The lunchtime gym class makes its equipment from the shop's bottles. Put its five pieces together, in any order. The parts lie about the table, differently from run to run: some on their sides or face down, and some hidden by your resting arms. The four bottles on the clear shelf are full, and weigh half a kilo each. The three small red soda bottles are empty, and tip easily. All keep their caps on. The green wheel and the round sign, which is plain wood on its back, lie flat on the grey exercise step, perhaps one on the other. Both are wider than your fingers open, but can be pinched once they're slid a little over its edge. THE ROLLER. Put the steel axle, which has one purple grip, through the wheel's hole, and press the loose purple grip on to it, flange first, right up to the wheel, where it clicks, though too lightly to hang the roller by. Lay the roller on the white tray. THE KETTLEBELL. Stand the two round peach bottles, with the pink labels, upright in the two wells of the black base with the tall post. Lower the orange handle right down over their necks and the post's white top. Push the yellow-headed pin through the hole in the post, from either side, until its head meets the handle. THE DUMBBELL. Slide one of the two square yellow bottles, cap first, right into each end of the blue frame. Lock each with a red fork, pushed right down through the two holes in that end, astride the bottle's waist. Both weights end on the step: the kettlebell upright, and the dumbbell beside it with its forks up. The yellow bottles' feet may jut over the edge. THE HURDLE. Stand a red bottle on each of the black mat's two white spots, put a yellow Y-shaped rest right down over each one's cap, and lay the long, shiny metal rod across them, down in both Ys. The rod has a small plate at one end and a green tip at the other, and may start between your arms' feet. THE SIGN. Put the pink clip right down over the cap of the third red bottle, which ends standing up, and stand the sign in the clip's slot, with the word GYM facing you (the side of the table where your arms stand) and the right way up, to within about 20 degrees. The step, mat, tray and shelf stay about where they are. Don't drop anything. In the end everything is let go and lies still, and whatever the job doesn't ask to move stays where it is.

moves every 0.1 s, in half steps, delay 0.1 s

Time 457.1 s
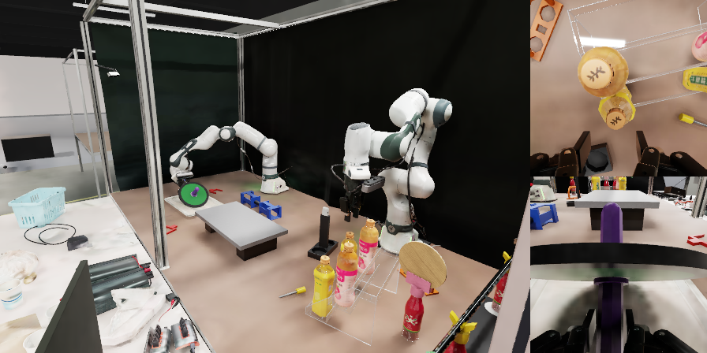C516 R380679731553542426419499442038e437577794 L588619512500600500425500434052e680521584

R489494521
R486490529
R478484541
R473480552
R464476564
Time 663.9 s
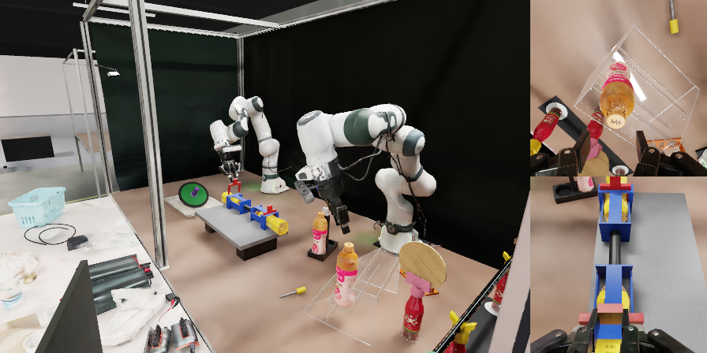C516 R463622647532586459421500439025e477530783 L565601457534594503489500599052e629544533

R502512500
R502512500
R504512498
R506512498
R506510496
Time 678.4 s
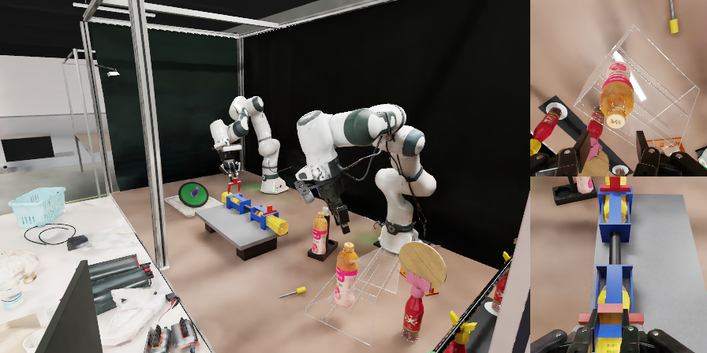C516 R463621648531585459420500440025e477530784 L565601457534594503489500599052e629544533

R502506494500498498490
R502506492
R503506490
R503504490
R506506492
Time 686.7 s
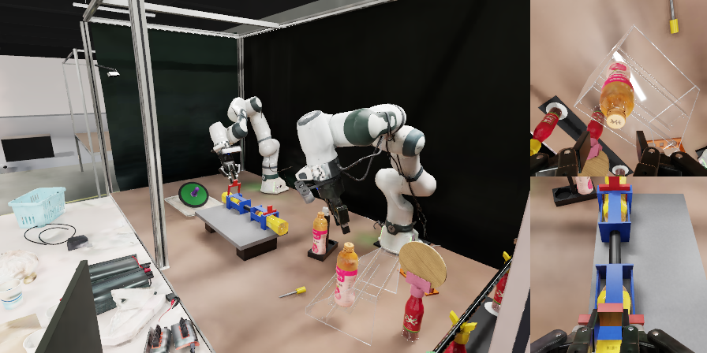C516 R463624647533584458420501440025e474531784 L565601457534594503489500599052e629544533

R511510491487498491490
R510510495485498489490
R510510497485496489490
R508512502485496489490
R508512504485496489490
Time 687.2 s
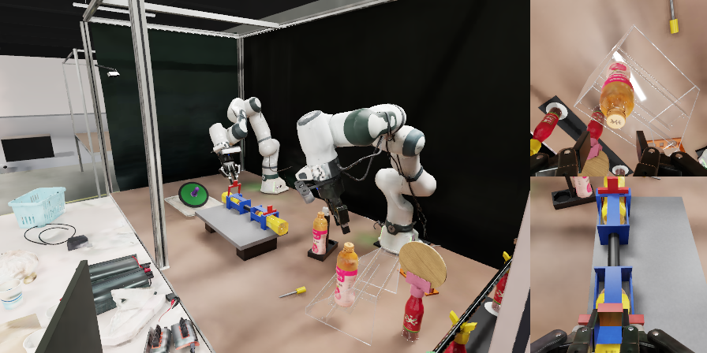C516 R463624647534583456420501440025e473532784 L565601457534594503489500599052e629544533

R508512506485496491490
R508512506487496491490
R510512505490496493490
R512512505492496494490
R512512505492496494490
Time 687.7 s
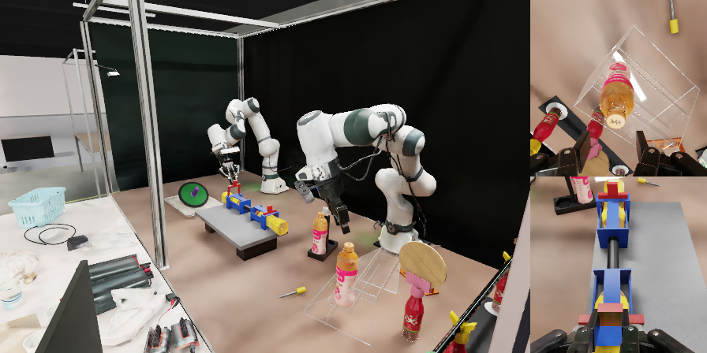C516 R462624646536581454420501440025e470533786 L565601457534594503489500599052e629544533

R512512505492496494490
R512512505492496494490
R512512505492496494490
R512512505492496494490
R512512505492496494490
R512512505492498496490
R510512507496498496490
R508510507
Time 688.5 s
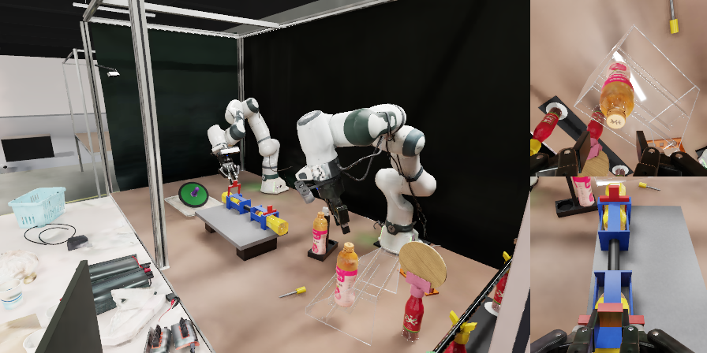C516 R463624646537579452421500439025e469534786 L565601457534594503489500599052e629544533

R508510507
R508510507
R508510507
R508510507
R508510507
R508510507
R508510507
R508510507
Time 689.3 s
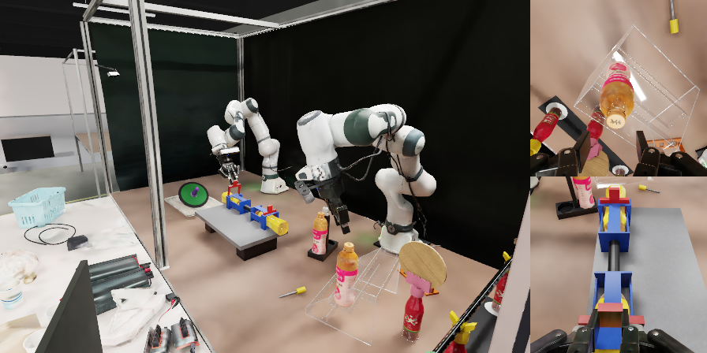C516 R463624646538578451421500439025e469535787 L565601457534594503489500599052e629544533

R508510507
R507504510
R507498510498500498490
R505492512
R501484512
R500482508500498500490
R500480504504498502490
R502478500508498506490
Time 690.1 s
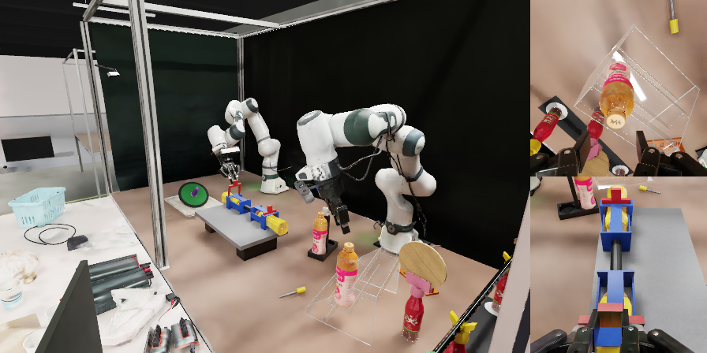C516 R463624648538578451421500439025e469534789 L565601457534594503489500599052e629544533

R502476498510498507490
R502478498510500507490
R496478496509502509490
R490478493507504510490
R490478493506504508490
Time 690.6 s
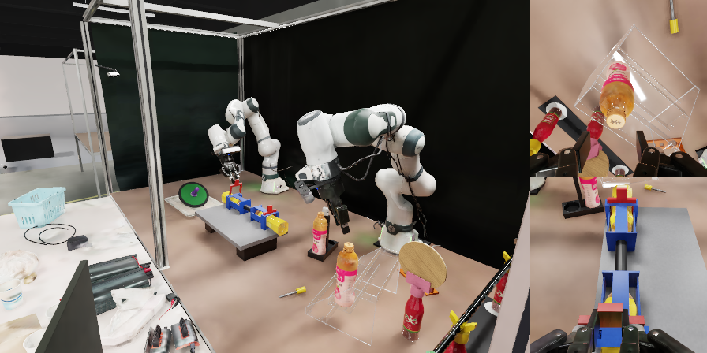C516 R465624648539579453422501437025e470534789 L565601457534594503489500599052e629544533

R488480495506504508490
R488480495506504506490
R488480495506504506490
R488478493506504506490
R488478493506504506490
R488478493506504506490
R488478493506504506490
R488478493506504506490
R488480493504504506490
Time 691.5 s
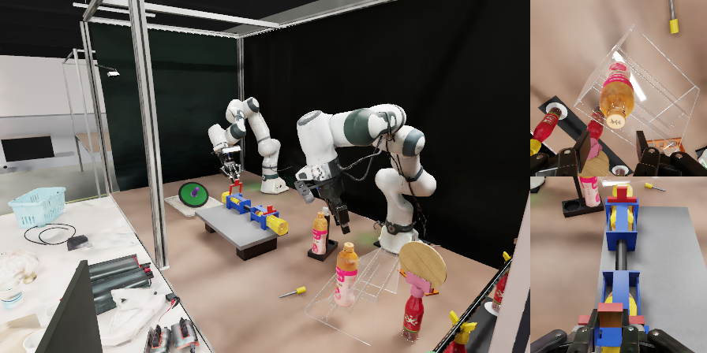C516 R465623648539580453422501438025e470533788 L565601457533594503489500599052e629544533

R492488494504502506490
R496496496
hold
hold
hold
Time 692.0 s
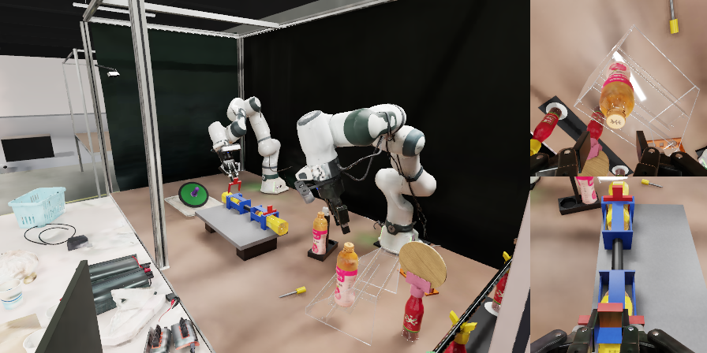C516 R463621648536581455421501438025e473532787 L565601457533594503489500599052e629544533

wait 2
R496502496498500498490
R494502494496500496490
R492502493494500494490
R491502489492498494490
R495500488492498494490
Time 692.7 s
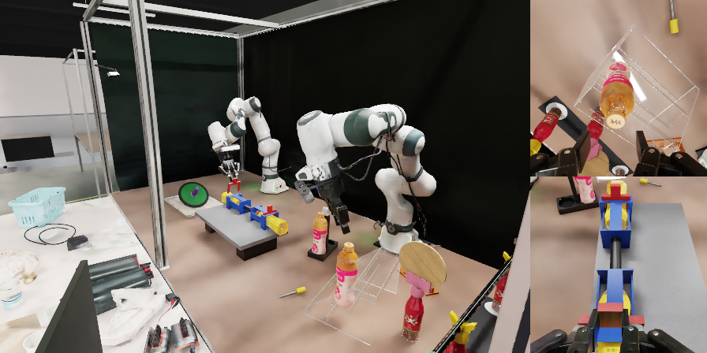C516 R462621648536582455421501439025e473532787 L565601457533594503489500599052e629544533

R499498488492496494490
R503498490492496494490
R505498490492496494490
R506498492492496494490
R506498492492496494490
R504498492492496494490
R504498492492496494490
R504498492492496494490
R506500492492496494490
R506500492492496494490
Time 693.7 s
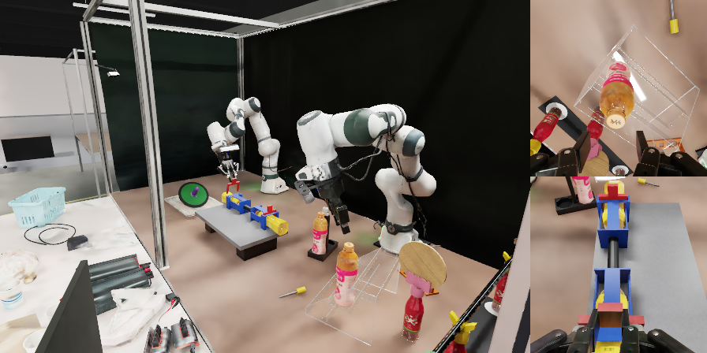C516 R461621647536581454420501440025e472532786 L565601457533594503489500599052e629544533

R504500492492496494490
R502500492494496496490
R502498492494496498490
R502498494494496498490
R504498494494496498490
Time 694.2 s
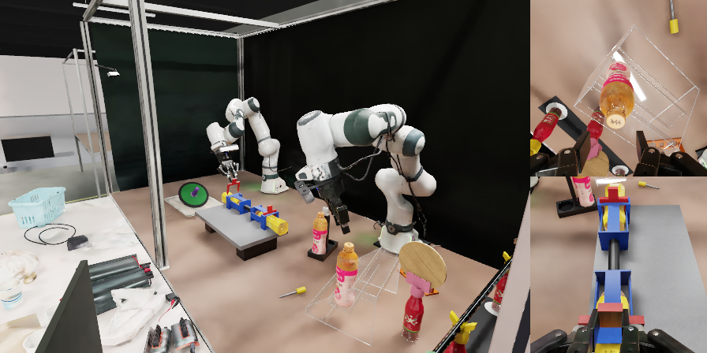C516 R462621647537580454420502440025e471533787 L565601457533594503489500599052e629544533

R502500496494496498490
R502500496494496498490
R502500496494496498490
R502500496494496498490
R502500496494496498490
R502500496494496498490
R502500496
hold
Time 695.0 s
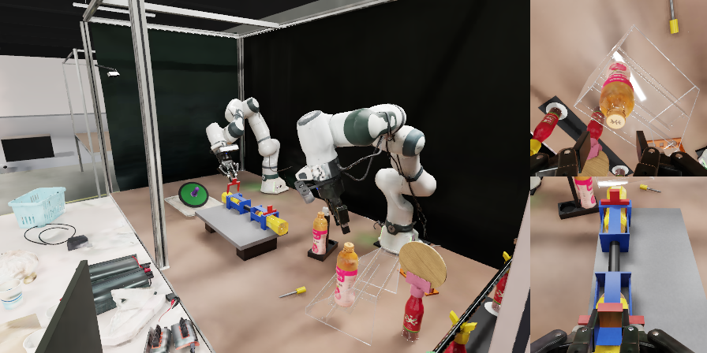C516 R462621647539579453421501438025e470534787 L565601457533594503489500599052e629544533

hold
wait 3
R502502500
R504504502
R506504502
R506506504
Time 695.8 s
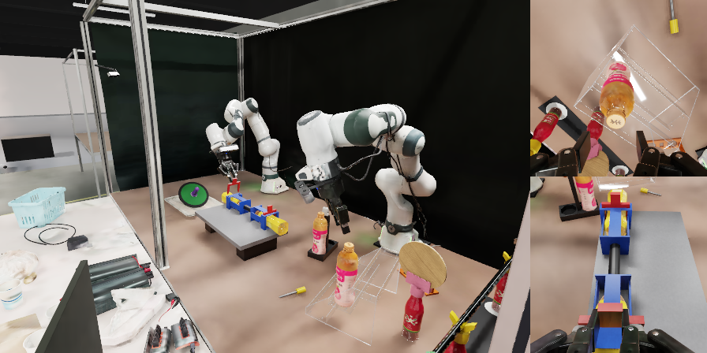C516 R462621646539578452422501438025e469535787 L565601457533594503489500599052e629544533

R508506504
R508508504500502502490
R508510504
R508510506
R508512506
R506510506
R506510506
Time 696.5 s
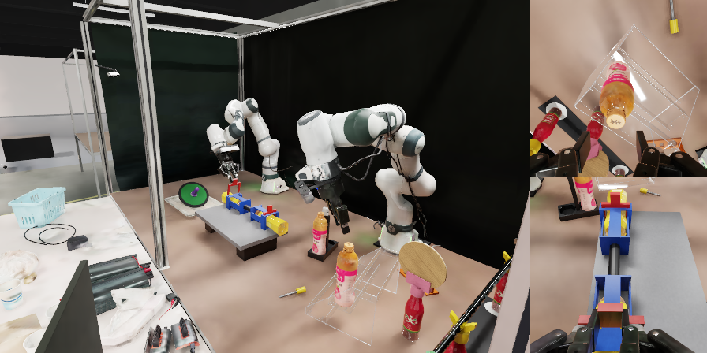C516 R463622646539578451422500438026e469535787 L565601457533594503489500599052e629544533

R504508506
R504508506
R504506506
R504506506
R504506506
R504506506
R504506506
R504506504
R502504504
hold
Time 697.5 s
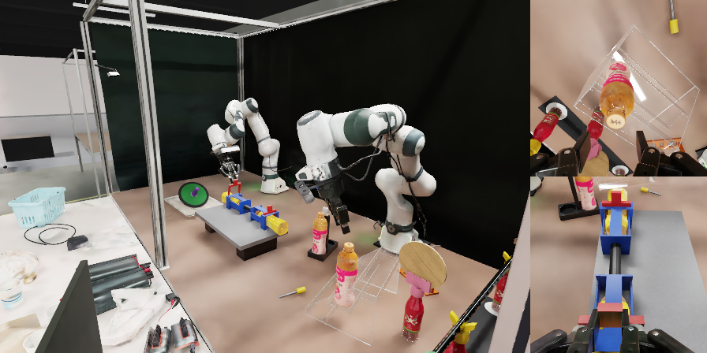C516 R463623646539578451422500438026e469535787 L565601457533594503489500599052e629544533

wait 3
R500502502
R498504502
R498504502
R498504502
R498506502
R498506502
R498504500
R498504500
R498504500
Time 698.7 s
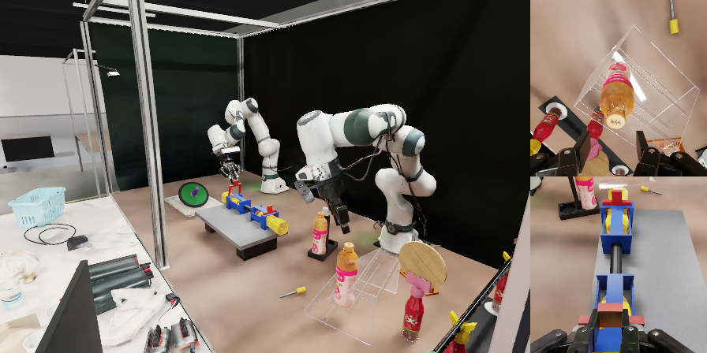C516 R464624646538579451421500438026e469535787 L565601457533594504489500599052e629544533

R498504500
R498504500
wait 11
R498498498
R500498498
R500500496
R502500496
R502500496
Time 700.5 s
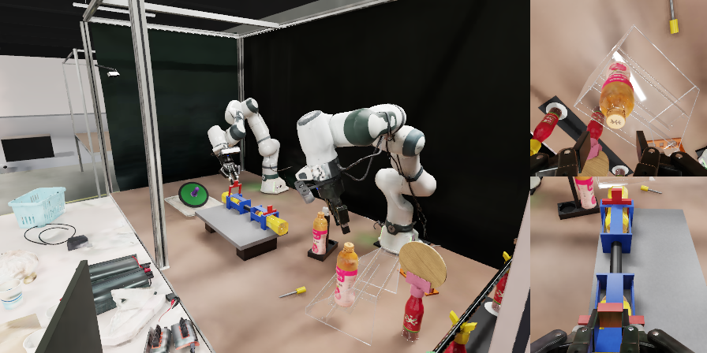C516 R464624646538579452421500438026e469535787 L565601457533594504489500599052e629544533

R502498496
R502498496
R502500496
hold
R500500498
hold
R500500498498502498490
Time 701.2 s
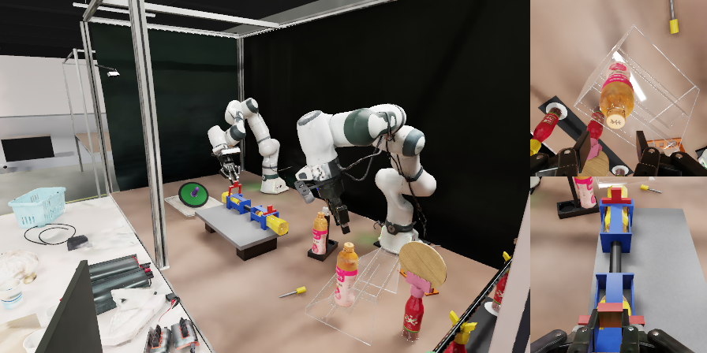C516 R464625646538579451421500438026e469535786 L565601457533594504489500599052e629544533

R500500500
R500502500
R500504502
R500504504498500496490
R500504504
R500504504496500496490
R500504504496500496490
R500502504496500496490
R500502502496500496490
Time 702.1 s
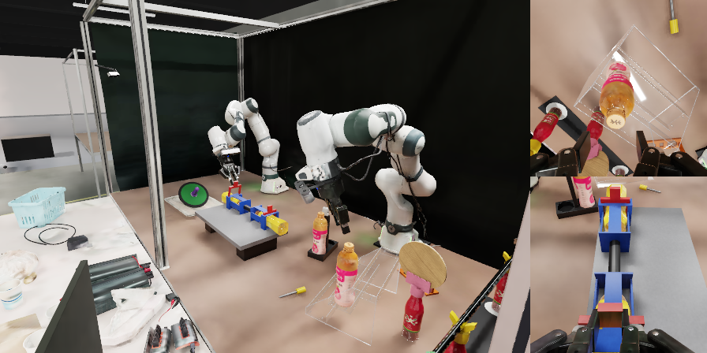C516 R464625646538579451421500439025e468535787 L565601457533594504489500599052e629544533

R498500502496500496490
R498500502496500496490
R498500502496500496490
R498500502496500496490
R498500502496500496490
R498500502496500496490
R498500502496500496490
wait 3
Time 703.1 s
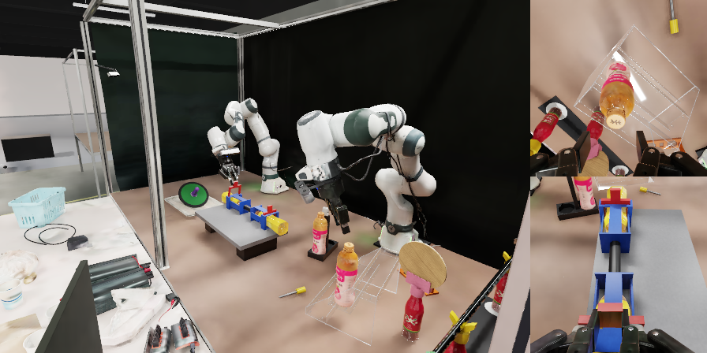C516 R463626646539578450421500438025e467535787 L565601457533594504489500599052e629544533

hold
hold
hold
hold
hold
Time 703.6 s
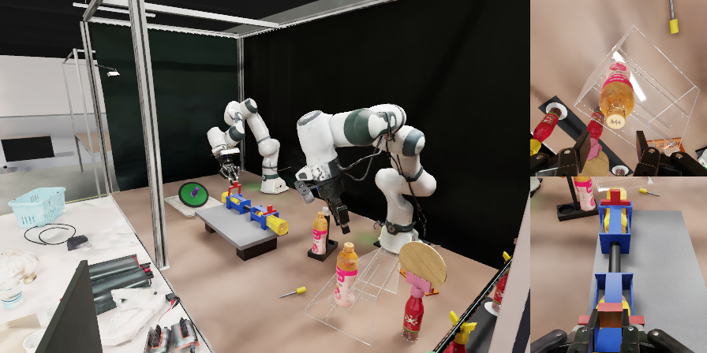C516 R463626646539577450421500438025e467536788 L565601457533594504489500599052e629544533

hold
R500500502498500496490
R498500504494500494490
R496500506492500493490
R494500506489498491490
R494500506489498491490
R494502506489498491490
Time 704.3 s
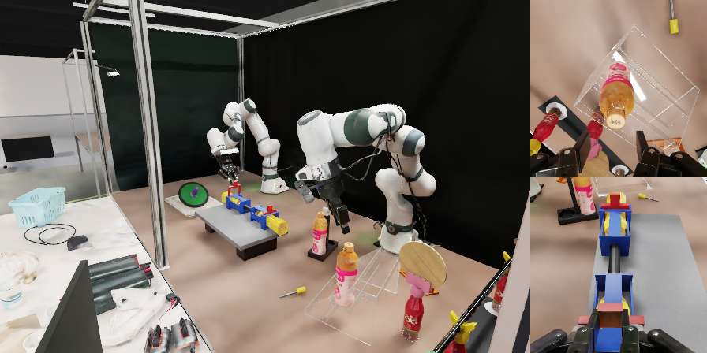C516 R463626647541574447421499439025e465537790 L565601457533594504489500599052e629544533

R494502506492498493490
R496502504492500493490
R496502504492500494490
R496502504492500494490
R496502504492498494490
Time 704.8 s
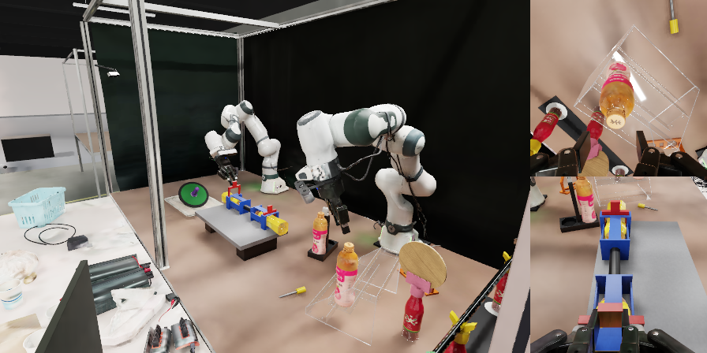C516 R462626648544569443421500439025e460541794 L565601457533594504489500599052e629544533

R496504506492498493490
R494504506492498493490
R494504506491500491490
R494504506491500491490
R494506506489498491490
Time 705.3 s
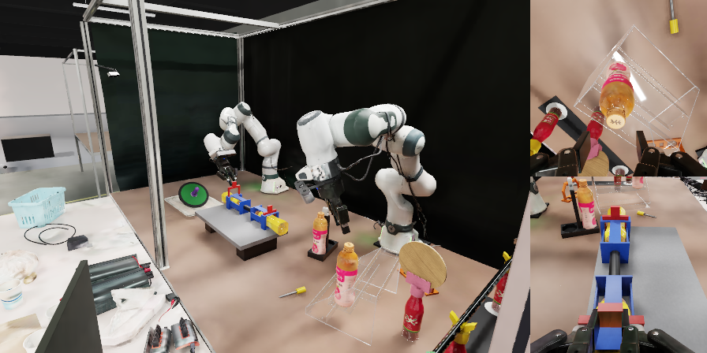C516 R461627649546565439421499439025e457545797 L565601457533594504489500599052e629544533

R496512504494498494490
R498516502496498496490
R500520500
R500522500
R502524498
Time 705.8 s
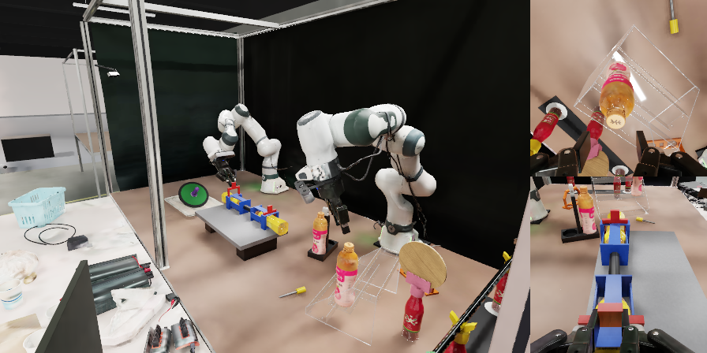C516 R460629650548561437421499439025e453548799 L565601457533594504489500599052e629544533

R502528498
R502530498
R502530496
R502532496
R504534496
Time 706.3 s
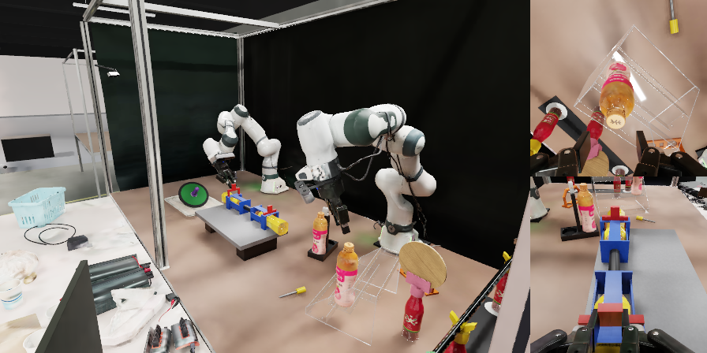C516 R460632650548561437421499439025e452550799 L565601457533594504489500599052e629544533

R504528496
R504528496
R504526498
R504528498
R504530498
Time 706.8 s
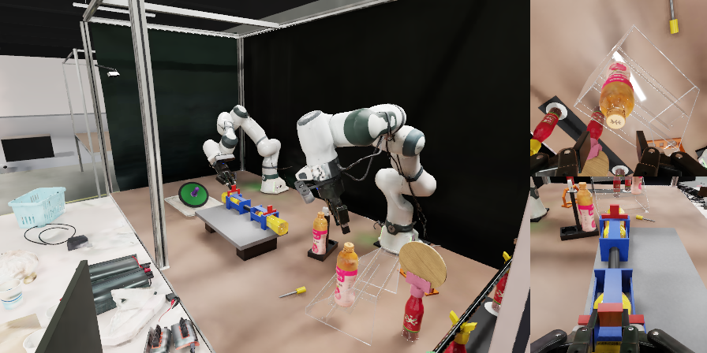C516 R460633650548560436421499439025e451551798 L565601457533594504489500599052e629544533

R504532498
R504534498
R504530498
R504526498
R504520498
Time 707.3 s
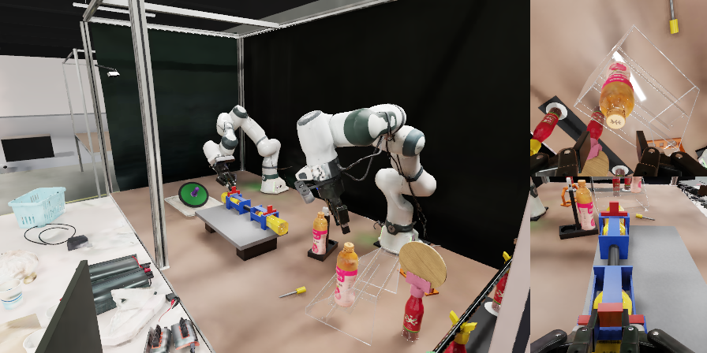C516 R460635650548560436421499439025e451551798 L565601457533594504489500599052e629544533

R504518498
R504518498
R504518498
R504516498
R502508498
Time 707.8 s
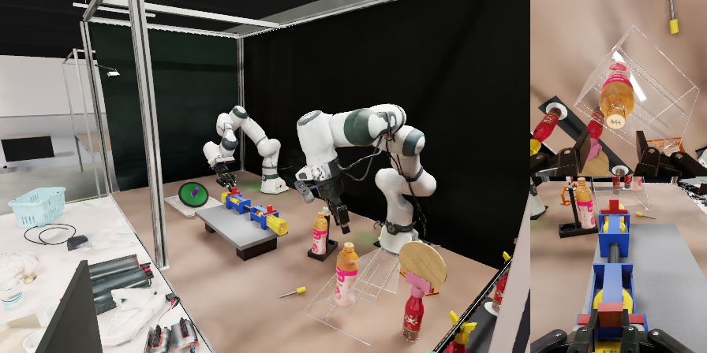C516 R460637650548561437421499439025e450552797 L565601457533594504489500599052e629544533

hold
hold
hold
hold
hold
hold
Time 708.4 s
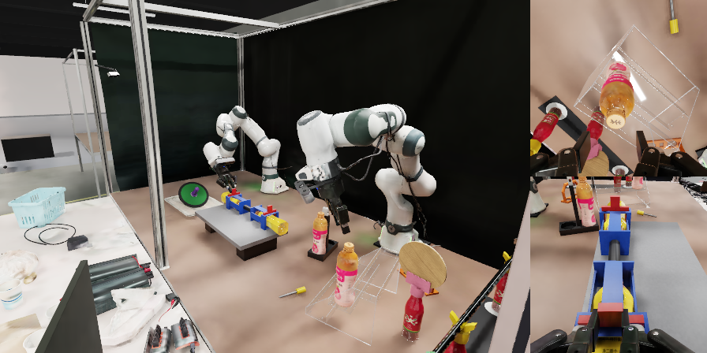C516 R460638650548561437421499439025e450552797 L565601457533594504489500599052e629544533

hold
hold
hold
hold
hold
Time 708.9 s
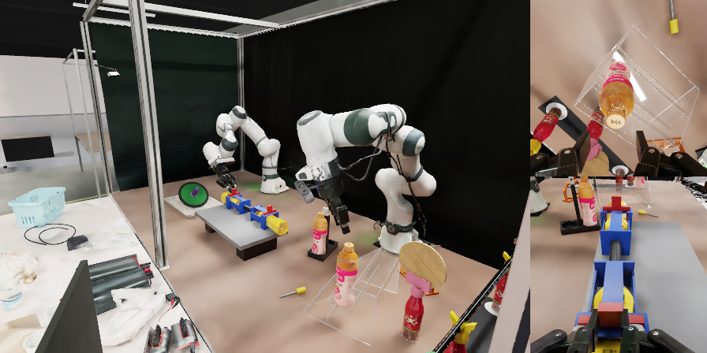C516 R461638650549561438422499438025e450552796 L565601457533594504489500599052e629544533

hold
L506520502
L514540501
L520558501
L524562503
L520546507
L517536509
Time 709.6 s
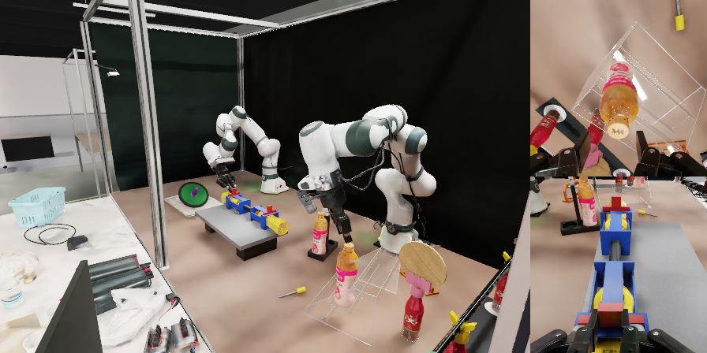C516 R460638649549561438422499438025e450552796 L567610456534594503490500599052e631542534

L511528509
L507520510
L504518508
L504518506
L502516506
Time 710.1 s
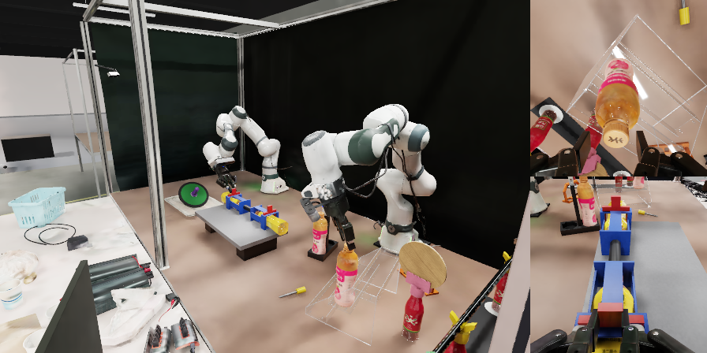C516 R460638649549561438421500438025e450552796 L570615457535594503490501600052e633540535

L500516504
L500516504
L500516504
L498510504
L496504504
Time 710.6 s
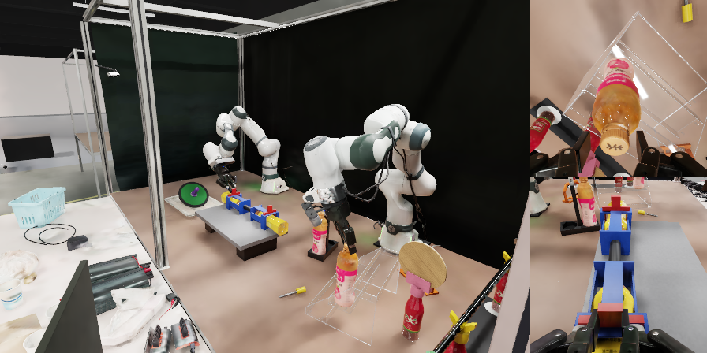C516 R460638649549561438421500438025e450552796 L572619457535594503490501600052e634539536

L494500504
L492498502
L494498502
L494498502
L494500502
